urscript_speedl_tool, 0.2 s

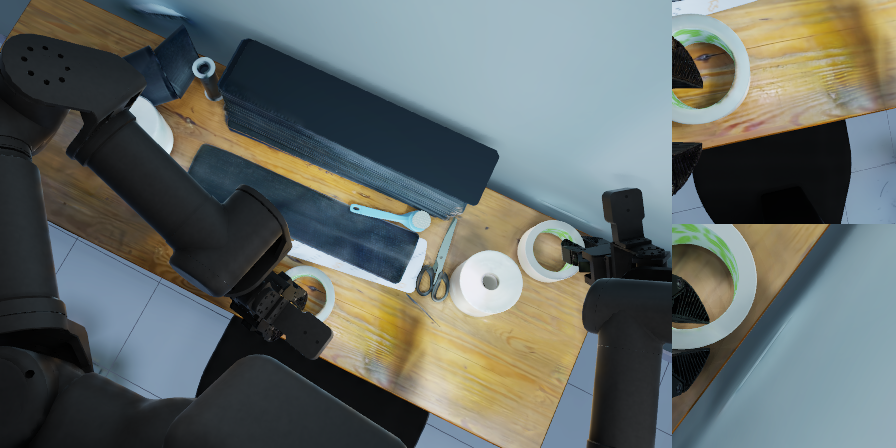R 424 1103 177, -7 93 37, 98 0 18, 19. L -81 1042 52, 18 97 -14, -61 0 -79, 42. Camera 1133, 0 98 19, 100 0 0

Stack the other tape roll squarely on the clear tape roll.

speedl(in_tool([0.005, 0.003, -0.002, -0.01, 0.02, -0.01]), a=5) # right
rq_move(255) # right
speedl(in_tool([0.003, 0.001, 0.003, 0.00, 0.00, 0.00]), a=5) # left
rq_move(153) # left
